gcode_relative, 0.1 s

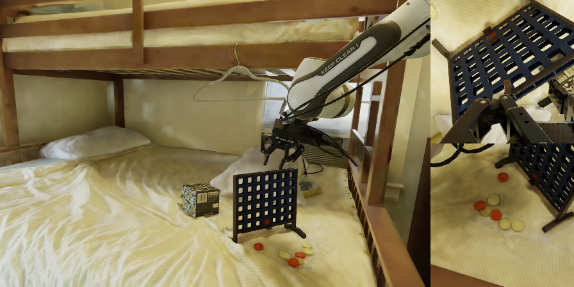R 660 -125 347, 38 -7 -92, 73 63 25, 48. Camera 189 596 572, 71 -68 -19, -69 -72 4

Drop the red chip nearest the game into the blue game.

G91 G1 X-3.9 Y3.3 Z-6.9 A3.0 B0.2 C-3.0 S47.2
